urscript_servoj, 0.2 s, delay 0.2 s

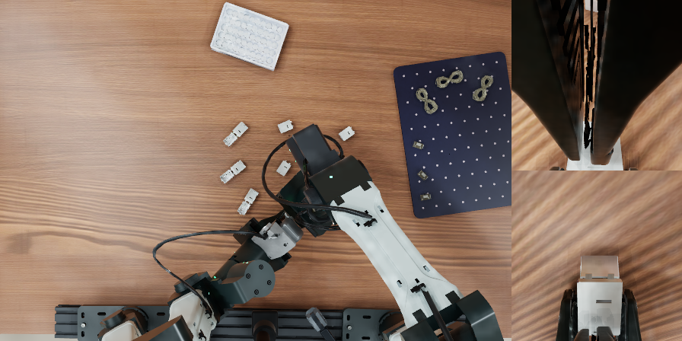R joints 31 108 66 -57 -23 74, 216 -46 44, -31 29 -90, -70 -71 1, 4. L joints -62 106 15 56 -13 -11, 200 -33 15, 59 -58 -57, -70 -71 0, 15. Camera 294 17 894, 0 1 -100, 2 -100 -1
servoj([0.5435, 1.8774, 1.1440, -0.9877, -0.3983, 1.2838]) # right
rq_move(244) # right
servoj([-1.0862, 1.8441, 0.2655, 0.9743, -0.2281, -0.1880]) # left
rq_move(215) # left

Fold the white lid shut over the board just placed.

servoj([0.5610, 1.9076, 1.1294, -0.9624, -0.3998, 1.2990]) # right
rq_move(246) # right
servoj([-1.0872, 1.7728, 0.2618, 0.9193, -0.2281, -0.1882]) # left
rq_move(151) # left
